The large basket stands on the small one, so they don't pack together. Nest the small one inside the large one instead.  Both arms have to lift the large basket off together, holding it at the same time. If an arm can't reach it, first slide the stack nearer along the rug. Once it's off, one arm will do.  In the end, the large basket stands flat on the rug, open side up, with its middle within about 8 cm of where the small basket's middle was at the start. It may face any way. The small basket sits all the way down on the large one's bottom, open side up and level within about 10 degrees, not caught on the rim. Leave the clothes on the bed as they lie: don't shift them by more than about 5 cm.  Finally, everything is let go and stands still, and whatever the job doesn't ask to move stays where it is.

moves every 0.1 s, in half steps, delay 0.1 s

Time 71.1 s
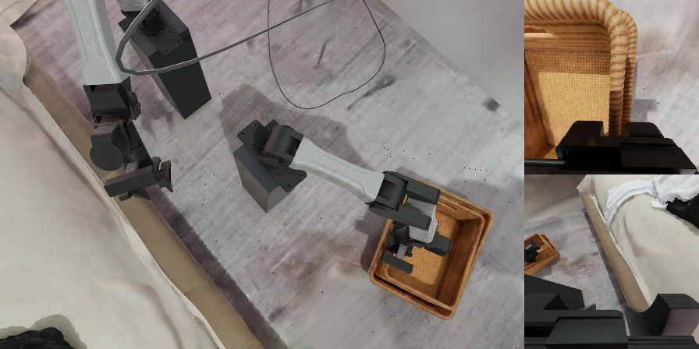C577 R437693287526569432406503467055 L614791271502599490410506543006

L491506502
L491506502
L491506502
L490506503
L490506503
L491506504
L491506504
L492504503
L492504503
L492504503
L492504503
L492504503
L494502502
L494502502
L494502502
L496502501
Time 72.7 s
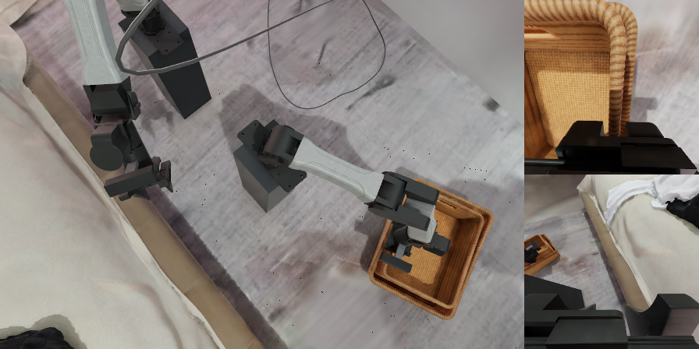C577 R437693287526569432406503467055 L614792271502600490410505542006

L496502501
L496502501
L497502500
L497502500
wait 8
L485500487
L471500475
L449500456
L429496441
L438496449499504506495
L435494441498506504495
L433492438495506504495
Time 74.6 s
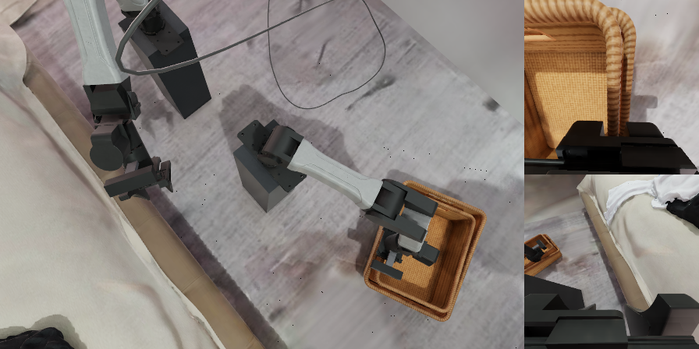C577 R437693287526569432406503467055 L606793265504600492409506540006

L435492441495508504495
L426492433496508505495
L421492427494508505495
L432492434494510505495
L425492432494510505495
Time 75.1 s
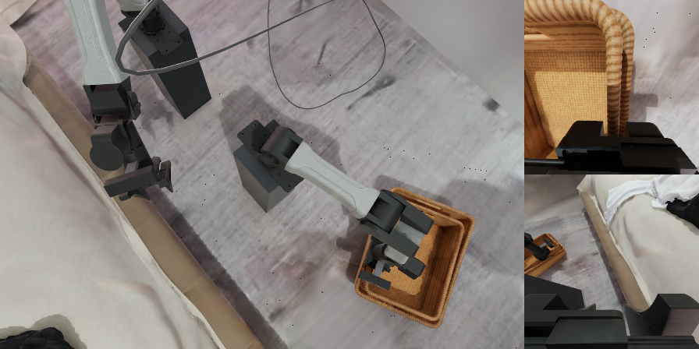C577 R437693287526569432406503467055 L595793258504600494408506539006

L421492427492510503495
L427492435494512505495
L421492432494512505495
L418490432491512504495
L425490439491512504495
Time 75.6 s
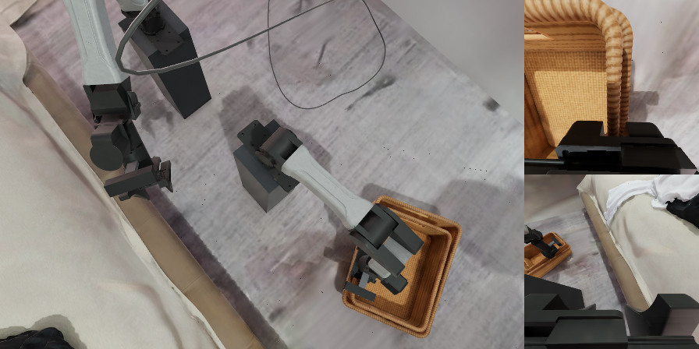C577 R437693287526569432406503467055 L584793250505600494408507539006

L417490438492512506495
L413490436492512506495
L424490440492510506495
L418490439492510506495
L418490442491510504495
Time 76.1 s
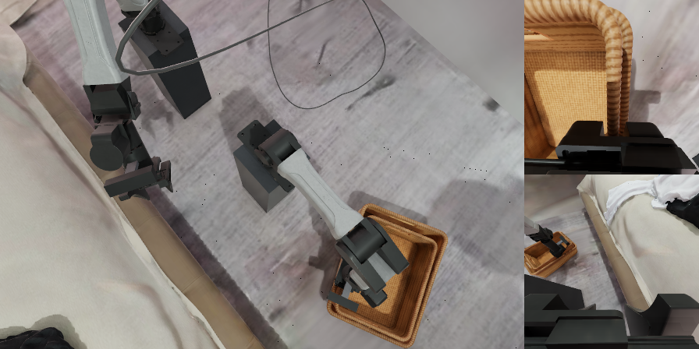C577 R437693287526569432406503467055 L571793243505600495408506539006

L421490447491510504495
L425490452492512506495
L433490455492510506495
L444490460492510506495
L449490463492510506495
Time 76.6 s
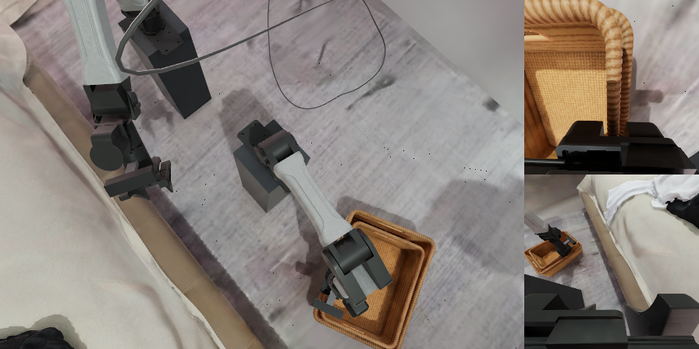C577 R437693287526569432406503467055 L560793238505600495408507540006

L455490464492510506495
L457490467492510506495
L460488468492512506495
L467488470492512506495
L473494471494512509495
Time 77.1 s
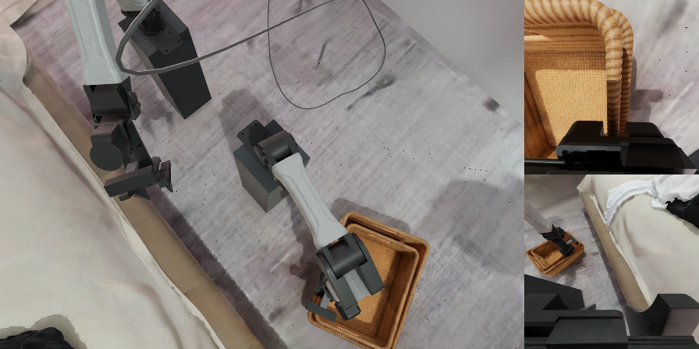C577 R437693287526569432406503467055 L556793237505600495408507540006

L478500471497510512495
L480504470497510515495
L484508472494510512495
L485508477494512509495
L483510481493512508495
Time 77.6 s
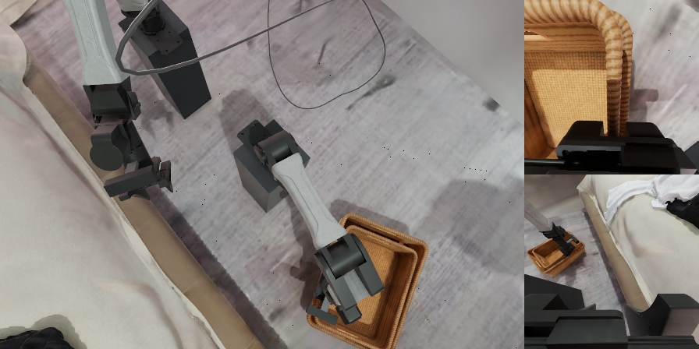C577 R437693287526569432406503467055 L556792235501600497408503539006

L483510481493512508495
L482510483493512508495
L484510482493512508495
L482510483493512508495
L482510483493512508495
L484510482493512508495
L482510483493512508495
L482510483493512508495
L482510483493512508495
L482510483493512508495
L482508483493512508516
L483508485493512508516
L483508485493510508514
L483506501499504506500
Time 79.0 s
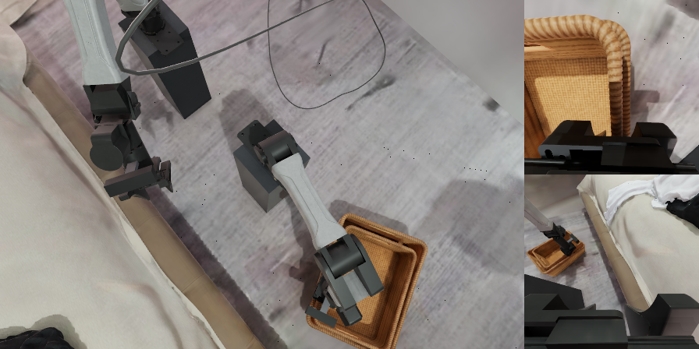C577 R437693287526569432406503467055 L555793232498600492410502544022

L490504510
L493504513
L496496505
L502488499
L506478491
L513468480
L521458471
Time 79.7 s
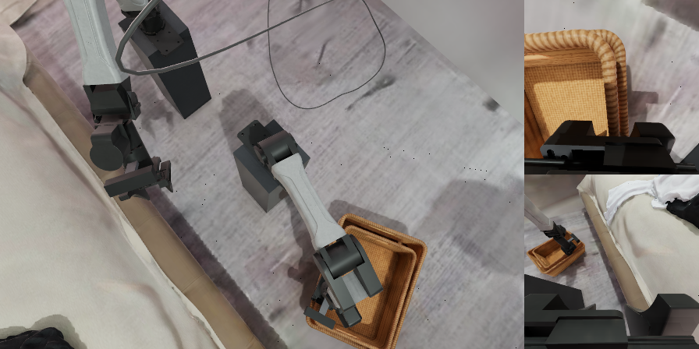C577 R437693287526569432406503467055 L554792231496600493411500545021

L527450467
L530436464498496494500
L534422462497496492500
L535404460496496491500
L538390461491496489500
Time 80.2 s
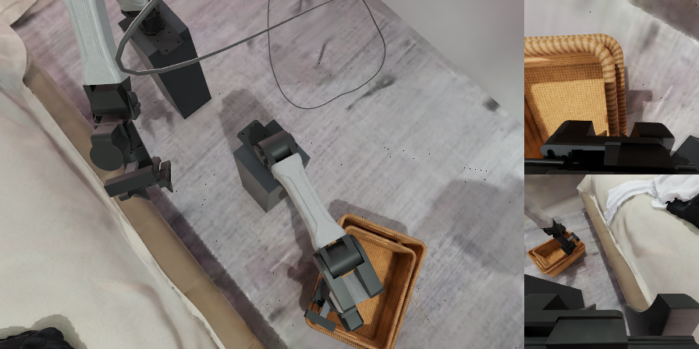C577 R437693287526569432406503467055 L553789231492600496411495545021

L541382468492496486540
L546380478496494485540
L549376482498494484540
L549372482497494482518
L549362485497494482505
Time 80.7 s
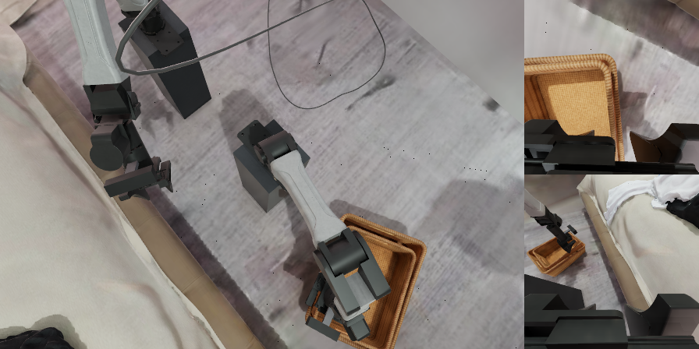C577 R437693287526569432406503467055 L552772228489599495412493546075

L549356485495494481500
L549346485495494481500
L549342488495494481500
L549378488495494481500
L547418492495494481500
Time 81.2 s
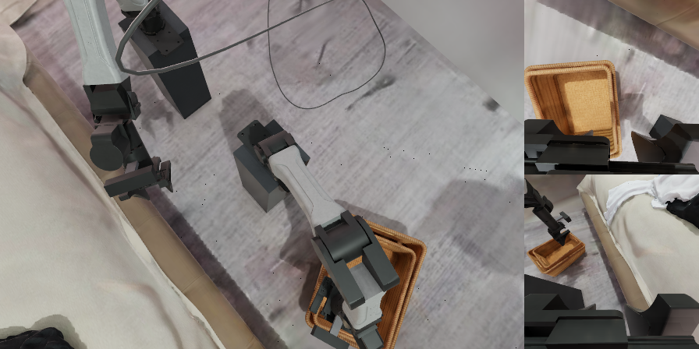C577 R437693287526569432406503467055 L553750226490599494412494546075

L541452501499494483500
L537464509503494485500
L537464509503494485500
L538464506502494483500
L540464502499494483500
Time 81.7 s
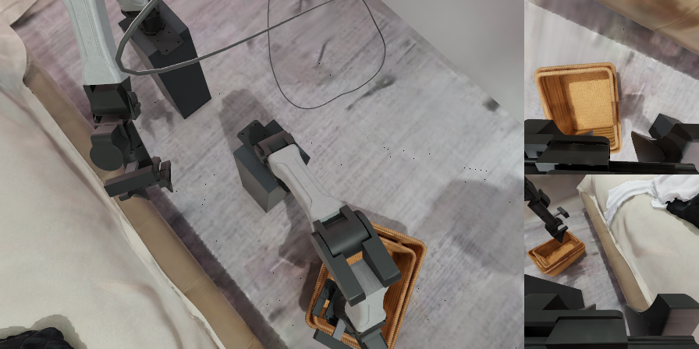C577 R437693287526569432406503467055 L553748226490599494412494546075

L533468500499494486500
L525480503500496490500
L516494508502496493500
L507504510
L499504506
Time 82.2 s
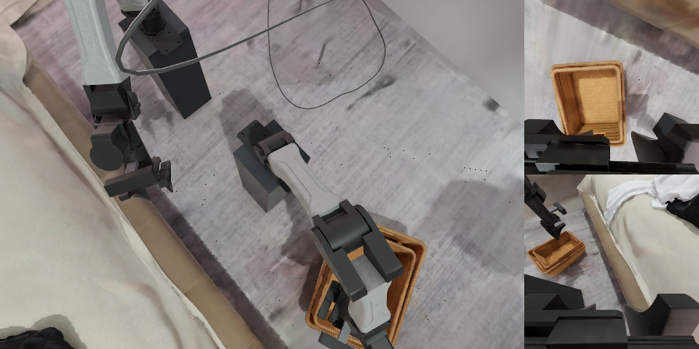C577 R437693287526569432406503467055 L557743225497600493410501544075

L497504502
L497504500
hold
hold
hold
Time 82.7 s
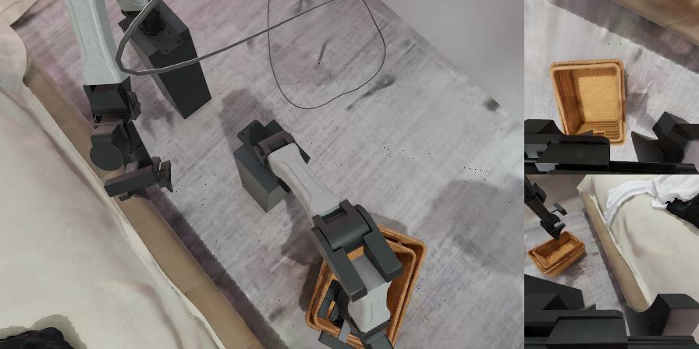C577 R437693287526569432406503467055 L557743226498600494410501544075

hold
hold
hold
hold
hold
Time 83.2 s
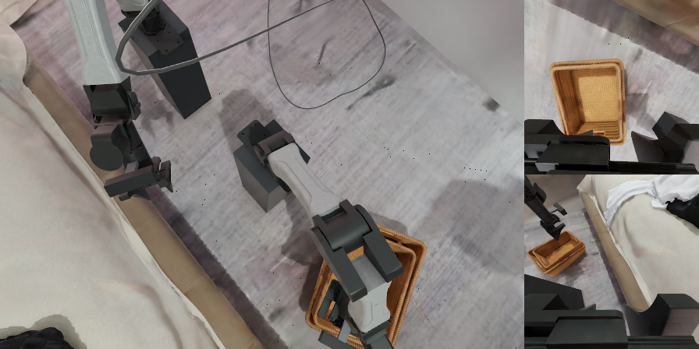C577 R437693287526569432406503467055 L557743226498600494410501544075

hold
hold
hold
hold
hold
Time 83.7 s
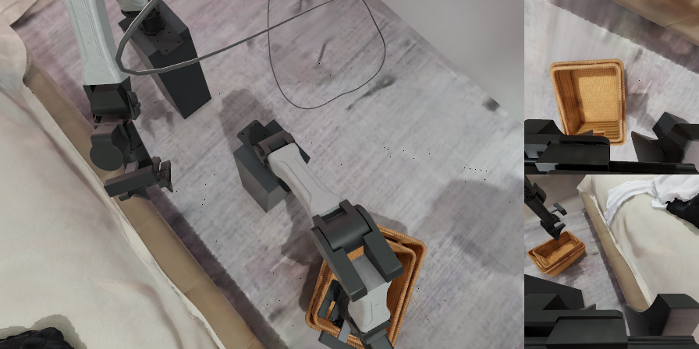C577 R437693287526569432406503467055 L557743226498600493410501544075

done
